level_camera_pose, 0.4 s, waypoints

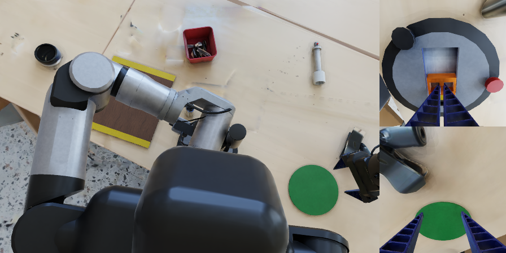R 443 940 49, -11 99 -3, 36 1 -93, 70. L 61 938 137, 1 100 0, 50 0 87, 7. Camera 983, 0 98 22, 100 0 0
R611735262489599497536501407070 L515735284501600500550500587007

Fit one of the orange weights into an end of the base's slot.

L515734284501600500549500587020
